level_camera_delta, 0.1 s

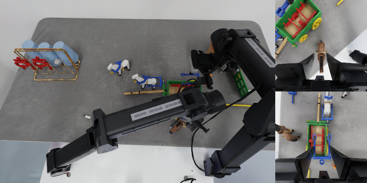R 228 590 341, -35 94 0, 0 0 100, 51. L 172 607 173, 15 98 14, 70 0 -72, 39. Camera 717, -2 90 43, 100 2 0

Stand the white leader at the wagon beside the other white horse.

R500500500500500500490 L476488520500501502501
